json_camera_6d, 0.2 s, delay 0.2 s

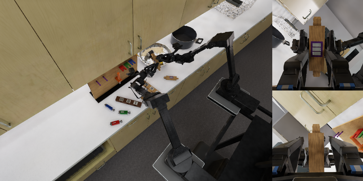R 131 -220 1071, -94 -1 -33, -33 -18 93, 54. L 136 -181 1080, 65 -75 9, 32 17 -93, 30. Camera 1132, 0 -52 -86
{"right": {"position": [0.131, -0.220, 1.071], "rotation": [0.076, -0.983, -0.169, -0.326, -0.185, 0.927], "gripper": 0.054}, "left": {"position": [0.136, -0.181, 1.080], "rotation": [-0.686, -0.634, -0.357, 0.324, 0.173, -0.930], "gripper": 0.030}}

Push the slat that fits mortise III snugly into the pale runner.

{"right": {"position": [0.146, -0.219, 1.077], "rotation": [0.075, -0.983, -0.169, -0.328, -0.185, 0.927], "gripper": 0.055}, "left": {"position": [0.134, -0.181, 1.079], "rotation": [-0.687, -0.631, -0.361, 0.328, 0.174, -0.928], "gripper": 0.016}}
